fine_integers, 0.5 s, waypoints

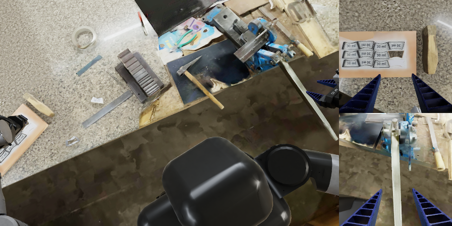R 101 -596 104, 69 12 -71, 18 -98 0, 61. L 542 429 104, 36 12 -93, 35 -94 1, 62. Camera 152 17 989, 17 -10 -98, -53 -85 0
10079,-59615,10441,-28333,-2553,-11667,6137,54248,42894,10441,-29815,-5420,-5880,6209

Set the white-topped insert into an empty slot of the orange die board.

done
